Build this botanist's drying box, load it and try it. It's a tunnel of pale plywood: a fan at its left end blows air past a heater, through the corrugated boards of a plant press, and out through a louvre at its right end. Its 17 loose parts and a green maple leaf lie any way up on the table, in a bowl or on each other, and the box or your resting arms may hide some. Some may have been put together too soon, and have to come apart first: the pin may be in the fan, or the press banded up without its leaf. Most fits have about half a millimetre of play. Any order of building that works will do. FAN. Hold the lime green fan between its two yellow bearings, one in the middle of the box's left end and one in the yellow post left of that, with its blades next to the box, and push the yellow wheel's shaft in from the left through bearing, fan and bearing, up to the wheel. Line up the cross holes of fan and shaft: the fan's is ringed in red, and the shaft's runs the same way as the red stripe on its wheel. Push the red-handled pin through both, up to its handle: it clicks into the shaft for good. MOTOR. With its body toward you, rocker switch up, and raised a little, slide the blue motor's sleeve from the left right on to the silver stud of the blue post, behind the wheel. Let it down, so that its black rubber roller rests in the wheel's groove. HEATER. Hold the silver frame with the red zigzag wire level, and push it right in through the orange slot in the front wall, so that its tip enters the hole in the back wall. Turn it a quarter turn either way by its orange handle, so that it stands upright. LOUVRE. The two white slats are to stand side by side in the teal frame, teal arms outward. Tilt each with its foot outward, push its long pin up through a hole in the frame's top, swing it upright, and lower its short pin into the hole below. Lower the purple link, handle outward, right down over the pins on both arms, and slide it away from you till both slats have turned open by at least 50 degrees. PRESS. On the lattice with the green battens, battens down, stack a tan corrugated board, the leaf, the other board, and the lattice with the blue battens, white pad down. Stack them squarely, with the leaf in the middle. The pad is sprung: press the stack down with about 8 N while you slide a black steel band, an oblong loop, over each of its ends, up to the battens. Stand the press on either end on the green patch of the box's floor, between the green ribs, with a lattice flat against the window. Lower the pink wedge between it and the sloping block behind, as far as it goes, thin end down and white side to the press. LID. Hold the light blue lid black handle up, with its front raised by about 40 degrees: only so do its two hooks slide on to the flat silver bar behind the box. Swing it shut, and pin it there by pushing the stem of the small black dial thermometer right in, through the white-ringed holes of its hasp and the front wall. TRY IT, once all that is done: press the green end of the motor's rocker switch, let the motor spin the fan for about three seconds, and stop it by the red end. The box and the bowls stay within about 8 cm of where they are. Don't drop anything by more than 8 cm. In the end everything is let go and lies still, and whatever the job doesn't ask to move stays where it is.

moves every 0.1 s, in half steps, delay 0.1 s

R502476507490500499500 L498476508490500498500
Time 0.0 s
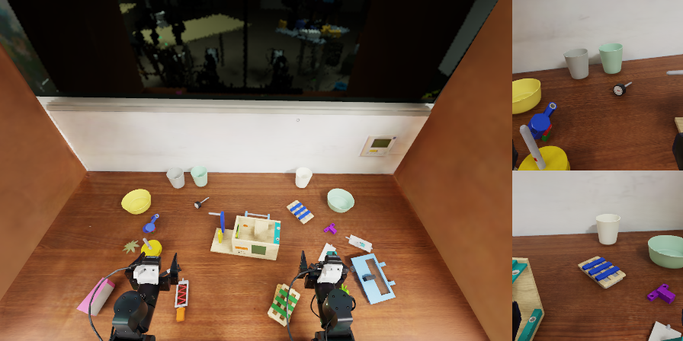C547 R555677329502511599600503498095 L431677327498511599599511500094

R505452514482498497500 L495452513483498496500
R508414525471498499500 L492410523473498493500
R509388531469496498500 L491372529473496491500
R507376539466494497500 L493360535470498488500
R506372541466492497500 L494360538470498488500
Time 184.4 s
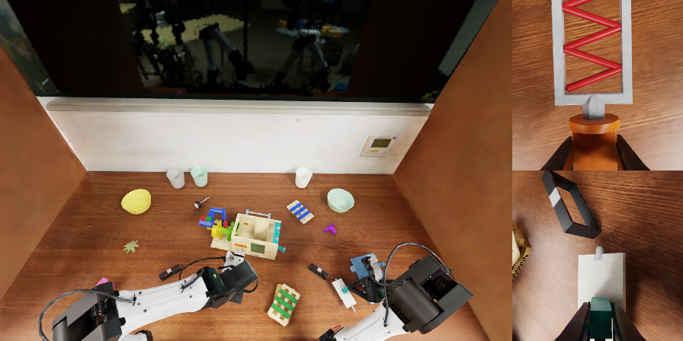C547 R587709312430567525571563530012 L487706313508592538598499480022

hold
hold
hold
hold
hold
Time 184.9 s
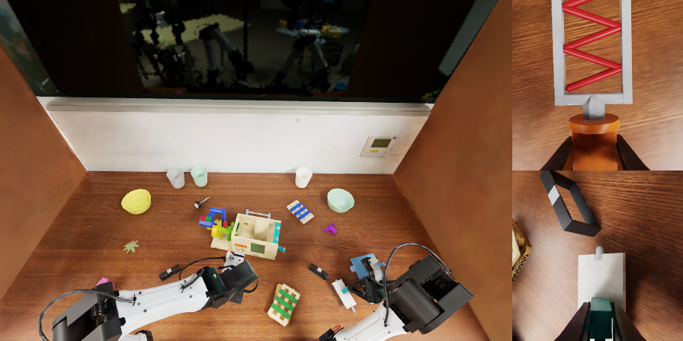C547 R587709312430567525571564529012 L487706313508592538598499480022

R498508500 L500498506
R497516497501500502490 L503498513
R497522497 L504498517
R498522500 L504500517
R500518502502498500490 L503500513
R501514502 L503502513
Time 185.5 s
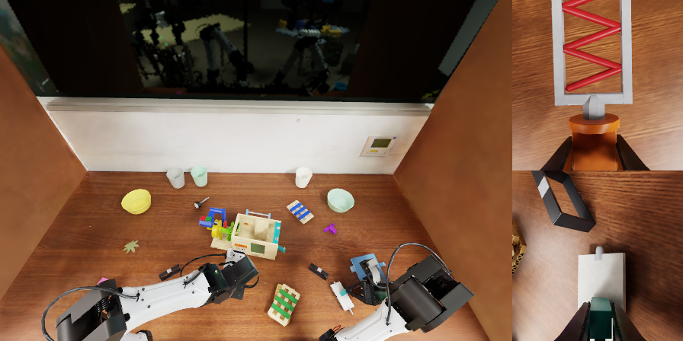C547 R586713311429566525570566527012 L488706316508592538598500481022

R503512503 L503500513
R505508505 L503500513
R505506505 L501500511
R505506505 L500502508
R505506505 L499502504
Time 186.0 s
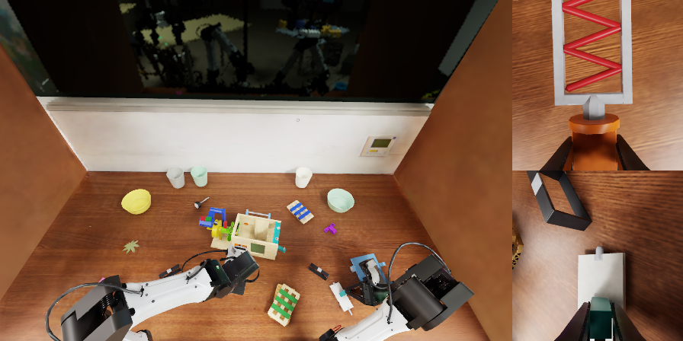C547 R586714311428565524570566527012 L488706319508592538598500481022

R505506505
R505506505
R505504503
R505504505
R505506505
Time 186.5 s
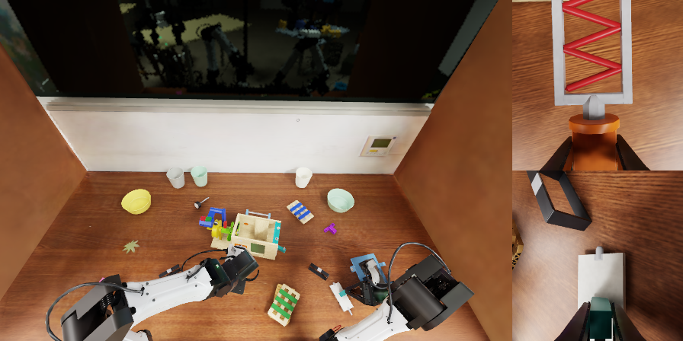C547 R586714311428565524570566527012 L488706319508592538598500480022

R505506505
R505504505
R501502502502500499490
R500500500498500500490
R500500500500500500526
R500500500500500500526
R500500500500500500518
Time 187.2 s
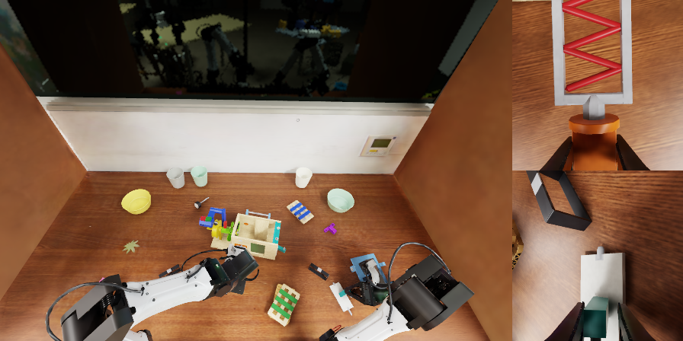C547 R586714311428565524570567527027 L488706319508592538598499480022

hold
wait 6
R522488502501500496500 L501500504
R543478503504500493500 L503500511
R554466499500504494500 L504500516
R552462497495506495500 L506500518
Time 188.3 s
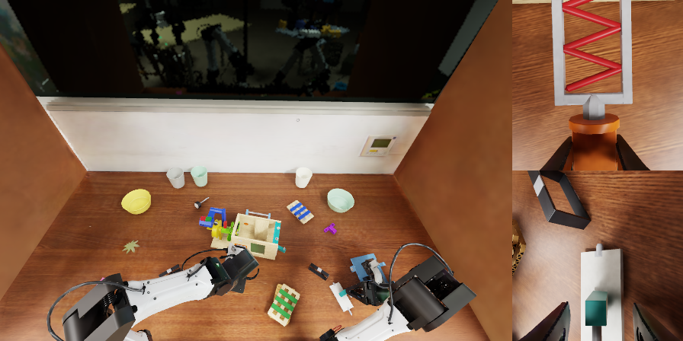C547 R588712311429565525570567525036 L488706320508592538598500481022

R538462495488514499500 L508500518
R532464498482520499500 L507500520
R522468502474530504500 L506500518
R517470504470534505500 L508500518
R515470506469538507500 L508500518
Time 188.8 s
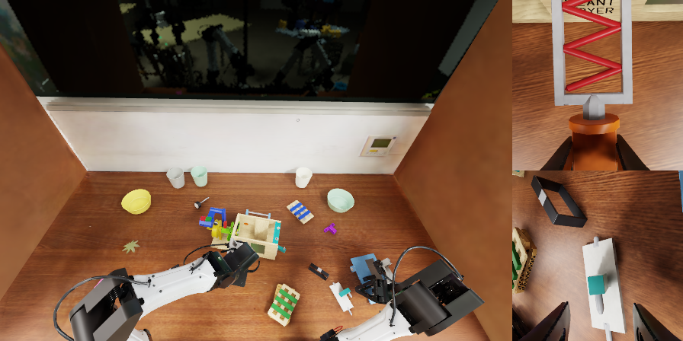C547 R593707310429565526569571510036 L489706324508592538598500481022

R516466508467540506500 L508500517
R518466509467542508500 L508500517
R518466511467542508500 L508500517
R518468511467542508500 L508500518
R518468511467544506500 L508502518
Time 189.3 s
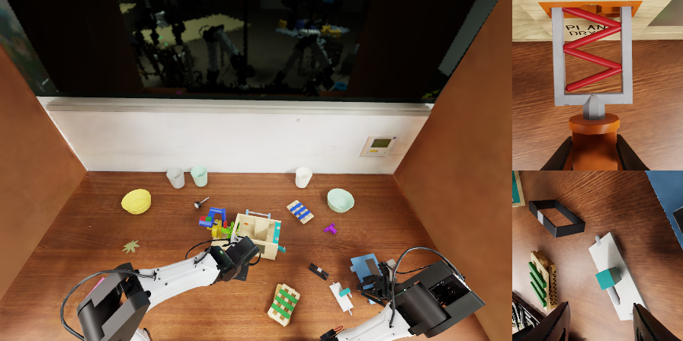C547 R593705309429565527561576477036 L490706328507592538598500481022

R518468511469544507500 L508502518
R516466510469544509500 L508502517
R516468510469544509500 L508502517
R516470510467542508500 L508502517
R518470511467542508500 L508500517
